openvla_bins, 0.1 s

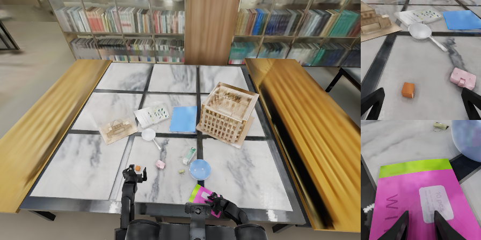R 173 509 1116, -66 -1 75, 62 -57 54, 30. L -278 318 1143, 5 -43 90, 100 2 -5, 99. Camera 1182, 0 -69 -73

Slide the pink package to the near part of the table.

127 129 127 129 128 127 76 128 128 128 128 128 128 252
